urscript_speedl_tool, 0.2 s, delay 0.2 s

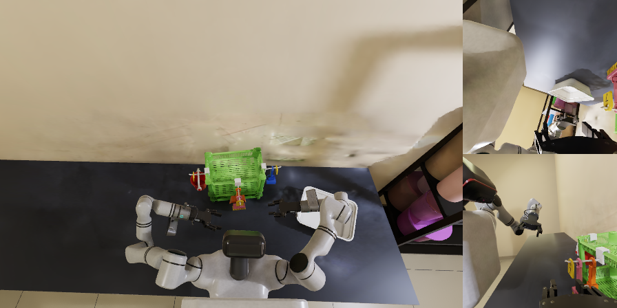R 184 1126 413, -98 20 -1, 1 8 100, 39. L -67 1061 335, 91 39 -9, -4 32 95, 63. Camera 1422, -1 84 54, 100 1 0

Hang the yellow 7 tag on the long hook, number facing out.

halt
